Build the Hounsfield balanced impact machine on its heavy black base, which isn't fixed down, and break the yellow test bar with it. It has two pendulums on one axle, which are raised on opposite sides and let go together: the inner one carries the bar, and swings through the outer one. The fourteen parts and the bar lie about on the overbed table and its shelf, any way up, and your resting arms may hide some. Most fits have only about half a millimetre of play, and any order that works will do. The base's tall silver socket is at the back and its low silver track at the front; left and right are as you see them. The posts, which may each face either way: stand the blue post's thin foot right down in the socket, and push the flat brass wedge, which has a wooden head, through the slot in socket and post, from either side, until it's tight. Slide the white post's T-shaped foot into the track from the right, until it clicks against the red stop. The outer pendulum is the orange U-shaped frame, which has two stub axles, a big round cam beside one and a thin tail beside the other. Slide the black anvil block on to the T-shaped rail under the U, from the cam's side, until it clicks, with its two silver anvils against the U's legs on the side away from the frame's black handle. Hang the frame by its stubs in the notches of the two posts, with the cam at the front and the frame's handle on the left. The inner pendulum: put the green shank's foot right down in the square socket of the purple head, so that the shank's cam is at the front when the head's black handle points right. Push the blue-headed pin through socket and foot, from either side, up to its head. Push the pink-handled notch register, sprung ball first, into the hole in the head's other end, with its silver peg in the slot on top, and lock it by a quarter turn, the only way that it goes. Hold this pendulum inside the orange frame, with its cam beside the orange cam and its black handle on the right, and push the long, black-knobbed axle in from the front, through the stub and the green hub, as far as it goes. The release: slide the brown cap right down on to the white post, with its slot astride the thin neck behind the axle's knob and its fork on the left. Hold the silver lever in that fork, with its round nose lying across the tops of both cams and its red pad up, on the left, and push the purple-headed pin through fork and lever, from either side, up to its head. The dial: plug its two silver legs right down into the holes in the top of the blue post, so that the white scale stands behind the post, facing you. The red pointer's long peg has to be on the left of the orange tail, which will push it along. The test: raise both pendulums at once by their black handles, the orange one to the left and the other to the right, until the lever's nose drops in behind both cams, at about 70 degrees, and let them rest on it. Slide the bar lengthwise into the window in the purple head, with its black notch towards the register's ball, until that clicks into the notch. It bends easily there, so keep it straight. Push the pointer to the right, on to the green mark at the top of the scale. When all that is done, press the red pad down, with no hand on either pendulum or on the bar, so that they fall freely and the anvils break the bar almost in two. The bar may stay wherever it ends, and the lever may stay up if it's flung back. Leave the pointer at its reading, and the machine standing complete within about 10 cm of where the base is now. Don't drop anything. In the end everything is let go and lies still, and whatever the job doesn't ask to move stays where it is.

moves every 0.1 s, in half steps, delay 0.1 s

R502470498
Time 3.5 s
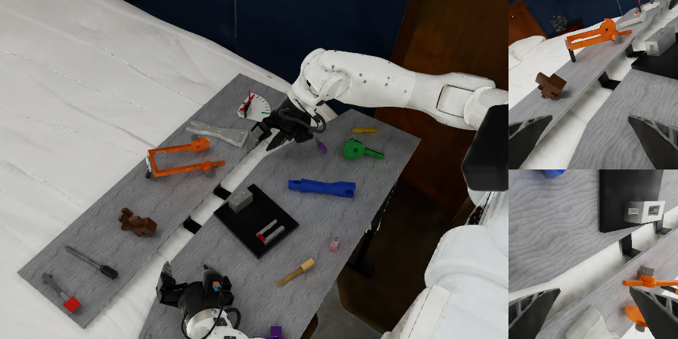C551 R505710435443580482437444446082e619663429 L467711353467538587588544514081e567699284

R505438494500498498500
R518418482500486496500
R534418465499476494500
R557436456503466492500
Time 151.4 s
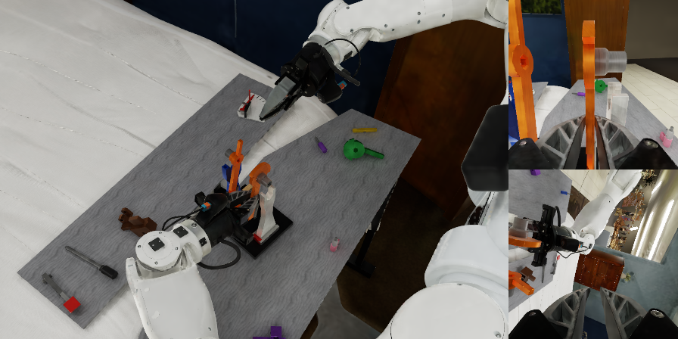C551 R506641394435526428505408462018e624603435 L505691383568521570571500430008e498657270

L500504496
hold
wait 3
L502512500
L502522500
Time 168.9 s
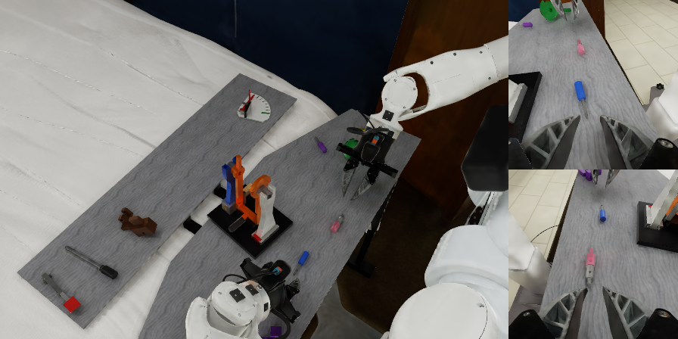C551 R562713404461575447414491550024e655628428 L521716345550570550560513421030e508645240

R534480618526494505517 L455486433479536546524
R536484618528492501517 L454484435481536546515
R534484618530492499523 L454484435481536546509
R534486618533490495515 L456486435481536546500
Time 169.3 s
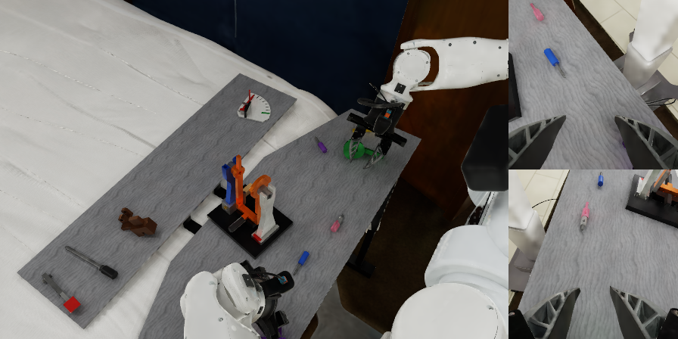C551 R570710425463583457411483542043e662631424 L514714333536589529536516408054e509640238

R527492609535490490508 L456486435481536546500
R519496605538490486500 L457484433479536546500
R506500579534490485500 L464486444482530538500
R498504556529492487500 L472490457487524531500
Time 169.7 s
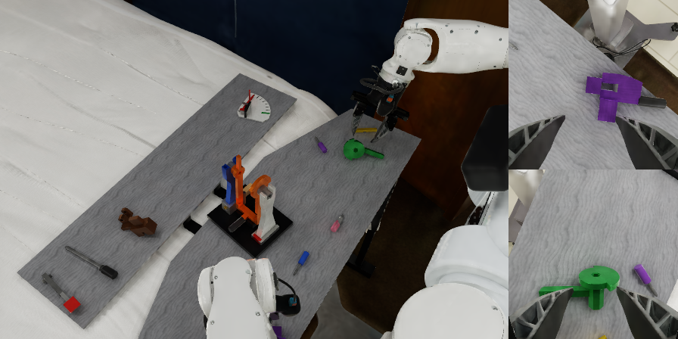C551 R576710448475595480406481530054e660630425 L504711318507599507504507400055e510635235

R495504528517494492500 L486494476494514516500
R497500506 L499498492
hold
hold
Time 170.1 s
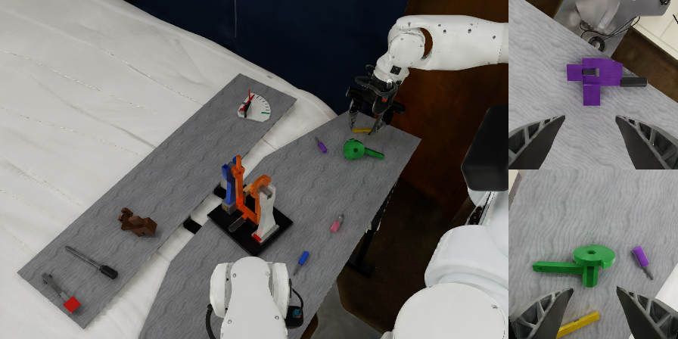C551 R575710451478597486405482526054e658628427 L503710316501600505497505400055e512634234

hold
L500522500498500500487
L502546502498500500487
L508558503500500498485
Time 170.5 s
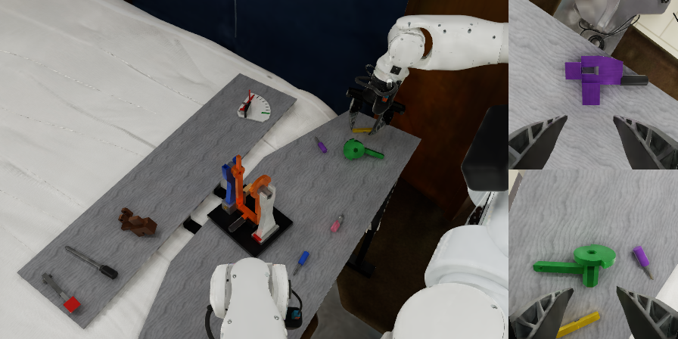C551 R575710451478597486405483526054e658628427 L502714316500600505497505400043e511635234

L508558501500500498492
L506544501
L504532500
L502516500
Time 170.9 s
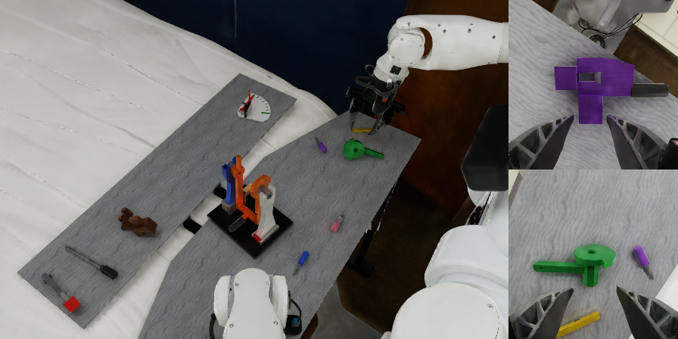C551 R575710451478597486405483526054e658628427 L503722316500600505497505400036e510638236

L502508500
hold
hold
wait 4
L500500500500500500464
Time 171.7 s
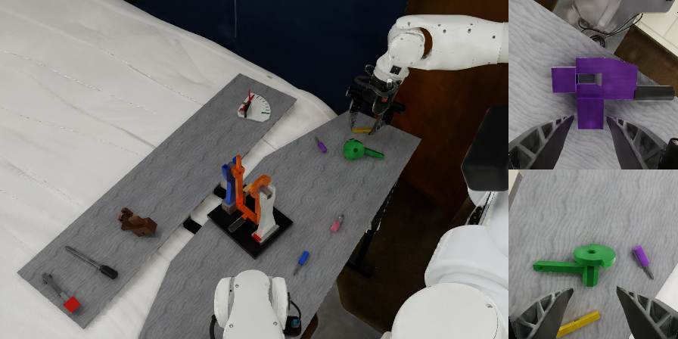C551 R575710451478597486405483526054e658628427 L503724316501600505497505400036e510639236

L500500500500500500464
L500500500500500500476
L500500500500500500476
L500500500500500500476
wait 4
R496522498500504500487
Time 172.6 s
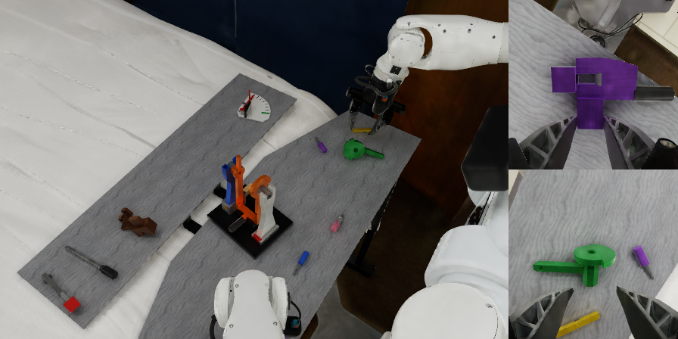C551 R575710451478597486405483526054e657628427 L503724316501600505497505400024e510639236

R493544493500510500487
R497558490500508498486
R497558488500504498492
R499546490
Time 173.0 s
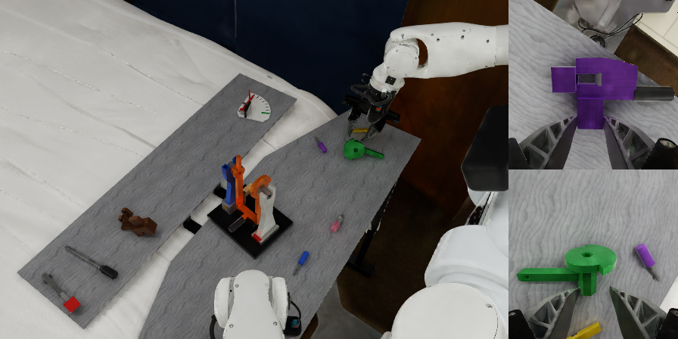C551 R573719451476596488407481532035e655627429 L503724316501600505497505400024e510639236

R501534492
R500518496
R502508496
R502504498
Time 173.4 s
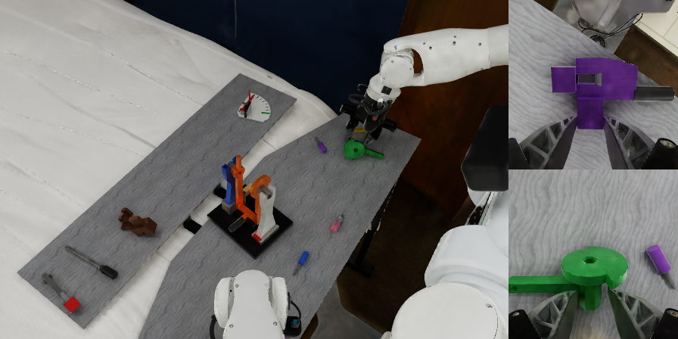C551 R573723450477597488407482531035e652626430 L503724316501600505497505400024e510639236

R502502498
R502502496
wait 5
R500500500498500500466
R500500500500500500466
R500500502500500498479
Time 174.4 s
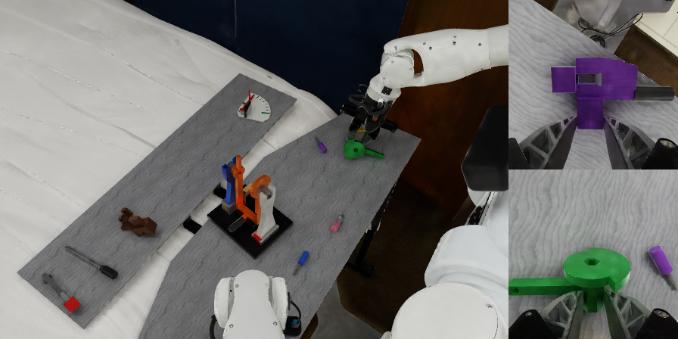C551 R573723449477597487407482532022e652626430 L503724316501600505497505400024e510639236

R500500502500500498479
R500500502500500500479
hold
hold
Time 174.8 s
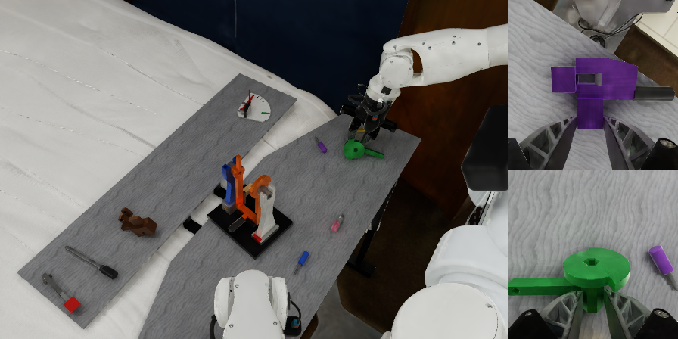C551 R573723450478597488407483532022e652626430 L503724316501600505497505400024e510638236

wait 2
R496480500 L500480500500502500490
R494462497504498502490 L498460500502504502490
R467444491514486516490 L489446505509522509490
R448440483523476527490 L485444505512538515490
R431436469529468535490 L481444506518546520490
